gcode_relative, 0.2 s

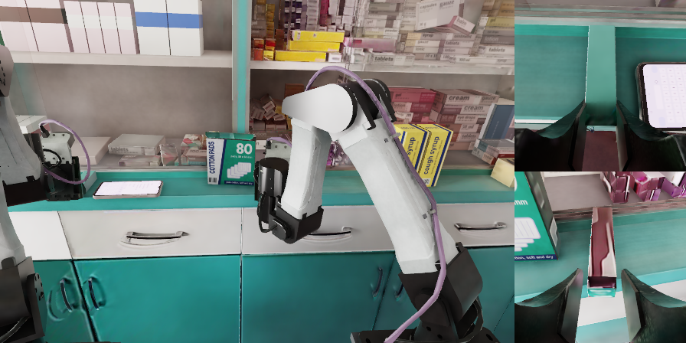R 448 -99 23, 99 -17 -2, -17 -99 2, 41. L 461 410 2, 93 2 -36, 2 -100 1, 27. Camera -250 8 406, 89 -8 -44, -7 -100 3

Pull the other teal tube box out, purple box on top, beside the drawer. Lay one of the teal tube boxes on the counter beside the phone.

T1 G91 G1 X-0.5 Y0.1 Z-0.8 A-0.2 B0.1 C0.0 S39.8
T2 G91 G1 X0.8 Y0.3 Z0.8 A0.1 B-0.1 C0.3 S20.7
